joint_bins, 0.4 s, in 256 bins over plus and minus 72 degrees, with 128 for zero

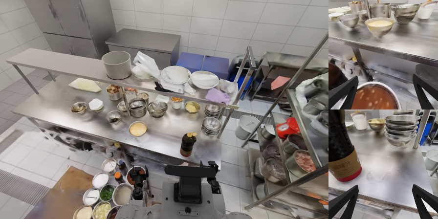R joints 30 -2 -2 127 -5 -26 0, 456 -233 118, 95 1 -32, 0 -100 -3, 89. L joints -40 2 6 -130 6 17 -6, 389 289 104, 94 14 -30, 15 -99 -1, 89. Camera -53 79 1251, 68 4 -73, 6 -100 1

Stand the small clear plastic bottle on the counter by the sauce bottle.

128 128 128 128 128 128 128 253 117 127 132 126 133 116 120 253
